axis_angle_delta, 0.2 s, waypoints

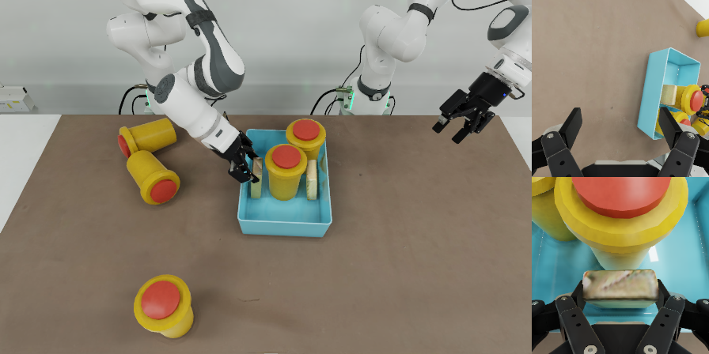R 487 -39 95, 3 58 -81, 100 -4 0, 72. L 494 427 245, 32 -50 -81, 12 -82 56, 88. Camera 1077 -23 868, -59 1 -81, 0 100 1

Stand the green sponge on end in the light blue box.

right position: 0.1 -0.1 -0.2; rotation: -0.26 0.86 -0.45 0.2; gripper: 3.2
left position: 0.0 0.0 0.0
